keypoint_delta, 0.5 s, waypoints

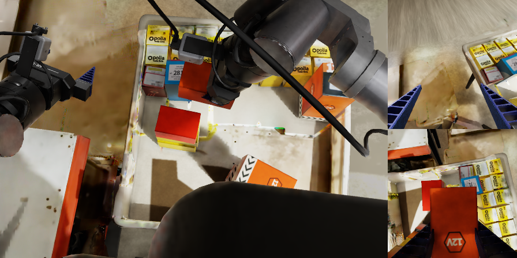R 26 745 274, -45 89 7, 22 4 97, 56. L -261 778 335, 28 60 75, 93 3 -37, 103. Camera 1014, 0 97 23, 100 0 0

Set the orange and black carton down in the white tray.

R563674482509503557501499478
